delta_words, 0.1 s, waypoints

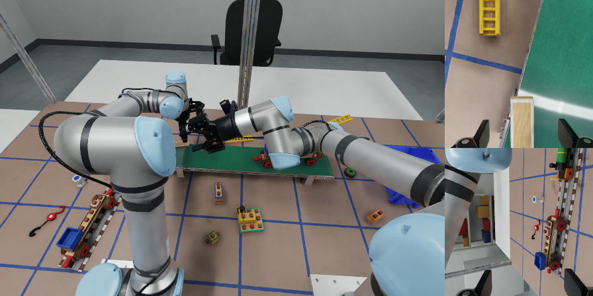R -103 523 501, -90 43 -2, 43 90 -1, 73. L -169 762 767, 0 100 -2, 20 -2 -98, 72. Camera 897, 1 74 67, 100 -1 0

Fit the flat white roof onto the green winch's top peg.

R right 0 tipaway 0 close 1 L down 16 tipaway 0 close 21
